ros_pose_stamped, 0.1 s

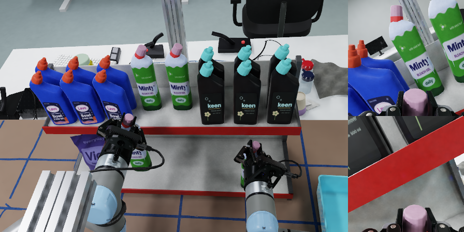R 671 -270 292, 99 0 -17, -8 -89 -45, 30. L 617 92 486, 99 1 -17, -7 -89 -46, 30. Camera 13 -198 1196, 65 17 -74, 11 -99 -13
right_pose: {position: {x: 0.6710, y: -0.2699, z: 0.2917}, orientation: {x: -0.744, y: 0.181, z: -0.625, w: 0.151}}
right_gripper: {position: 0.0304}
left_pose: {position: {x: 0.6173, y: 0.0917, z: 0.4861}, orientation: {x: -0.744, y: 0.180, z: -0.624, w: 0.155}}
left_gripper: {position: 0.0301}

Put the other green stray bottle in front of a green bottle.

right_pose: {position: {x: 0.6729, y: -0.2698, z: 0.2926}, orientation: {x: -0.744, y: 0.181, z: -0.625, w: 0.152}}
right_gripper: {position: 0.0000}
left_pose: {position: {x: 0.6336, y: 0.0670, z: 0.6006}, orientation: {x: -0.744, y: 0.180, z: -0.624, w: 0.155}}
left_gripper: {position: 0.0001}
